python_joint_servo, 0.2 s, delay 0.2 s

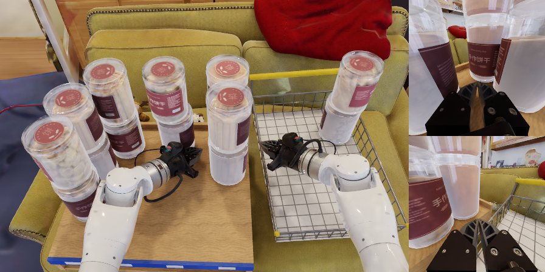R joints -58 -64 73 -56 16 9 46, 660 -141 150, 67 66 -34, 70 -71 0, 3. L joints 66 -77 -80 -67 -3 15 -41, 646 63 145, 68 -64 -34, -69 -73 0, 0. Camera 4 -1 966, 65 4 -76, 1 -100 -4
right.servo_j([-1.021, -1.124, 1.269, -0.985, 0.275, 0.154, 0.811])
right.gripper.move(0.003)
left.servo_j([1.159, -1.343, -1.398, -1.178, -0.057, 0.265, -0.712])
left.gripper.move(0.000)

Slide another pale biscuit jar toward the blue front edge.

right.servo_j([-0.972, -1.154, 1.235, -0.907, 0.263, 0.110, 0.854])
right.gripper.move(0.000)
